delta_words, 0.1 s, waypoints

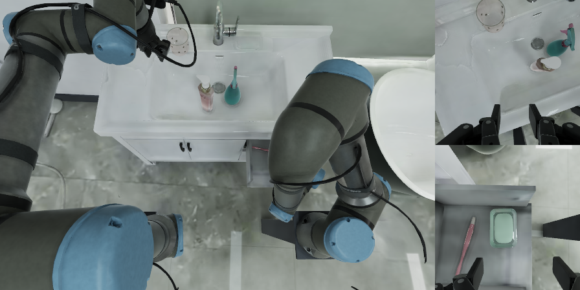R 304 1055 209, 30 96 1, 5 0 -100, 88. L -184 611 477, 6 99 16, 94 0 -34, 40. Camera 884, 1 96 29, 100 -1 0

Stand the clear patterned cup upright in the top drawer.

R left 3 up 56 near 7 tipaway 0 L right 0 cw 1 close 1
